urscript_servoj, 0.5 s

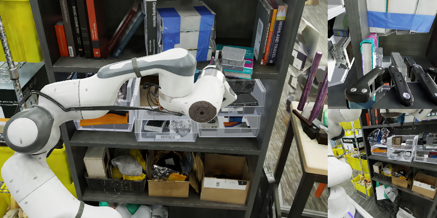R joints -117 -49 57 -124 130 114 -1, 574 -319 844, 99 -15 0, 0 0 100, 21. Camera -408 -273 1285, 82 12 -56, 15 -99 0
servoj([-2.0424, -0.8635, 0.9874, -2.1561, 2.2666, 1.9928, -0.0218])
rq_move(193)

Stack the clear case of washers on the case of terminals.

servoj([-2.1512, -0.7304, 1.0517, -2.0789, 2.1753, 1.8073, -0.0751])
rq_move(254)
